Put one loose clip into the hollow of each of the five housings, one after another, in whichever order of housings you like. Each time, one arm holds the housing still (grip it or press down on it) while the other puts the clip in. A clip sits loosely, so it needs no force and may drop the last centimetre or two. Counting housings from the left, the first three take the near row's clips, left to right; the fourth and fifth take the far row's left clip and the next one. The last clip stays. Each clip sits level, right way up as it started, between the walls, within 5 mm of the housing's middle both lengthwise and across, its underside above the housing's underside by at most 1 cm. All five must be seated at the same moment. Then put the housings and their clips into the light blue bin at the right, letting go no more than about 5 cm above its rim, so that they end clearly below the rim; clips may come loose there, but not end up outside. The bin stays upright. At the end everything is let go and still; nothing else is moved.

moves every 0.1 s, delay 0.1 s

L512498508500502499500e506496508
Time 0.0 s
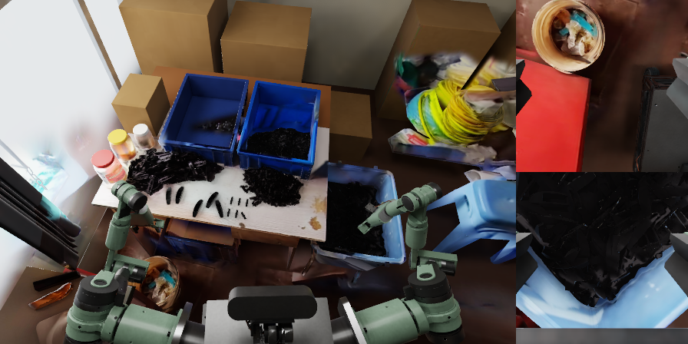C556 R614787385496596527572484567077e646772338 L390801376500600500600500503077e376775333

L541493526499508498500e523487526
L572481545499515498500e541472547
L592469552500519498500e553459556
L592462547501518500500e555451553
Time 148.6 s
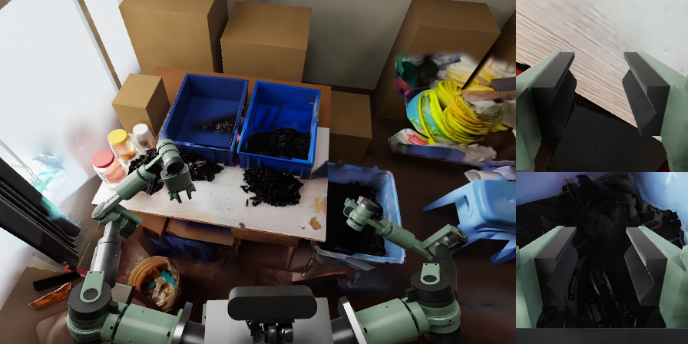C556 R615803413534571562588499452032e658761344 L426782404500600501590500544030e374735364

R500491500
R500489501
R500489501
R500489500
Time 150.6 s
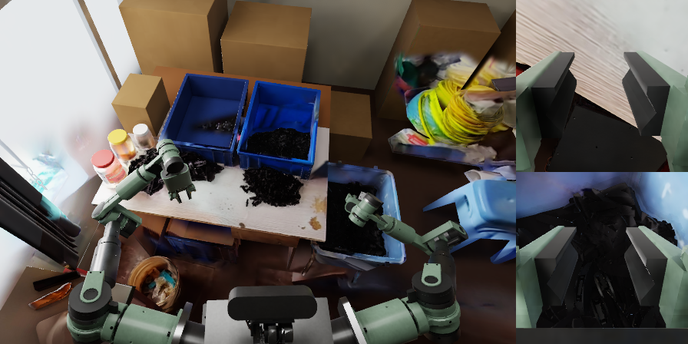C556 R614794413534571562588500453032e656759348 L426782404500600501590500544030e374735364

hold
hold
hold
hold
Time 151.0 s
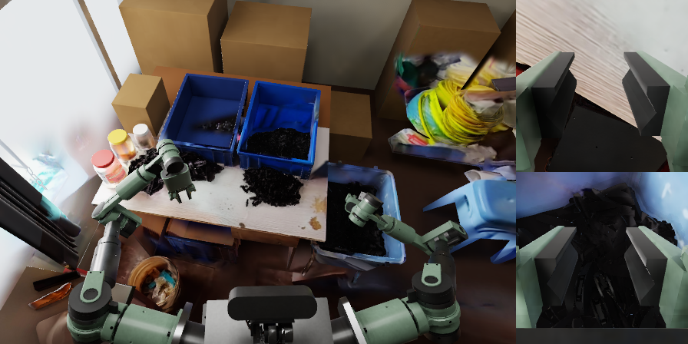C556 R614794413534571562588500453032e656759348 L426782404500600501590500544030e374735364

done
